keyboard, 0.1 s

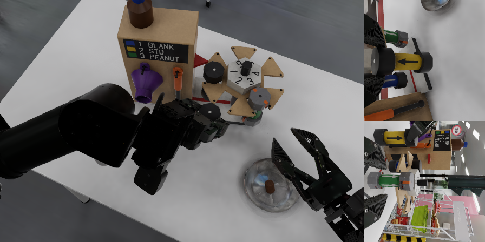R 223 690 297, -49 4 87, 87 -2 49, 44. L 62 670 342, 41 73 54, -81 2 58, 46. Camera 826, 0 90 44, 100 0 0

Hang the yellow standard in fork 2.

L> d1 w1 x12
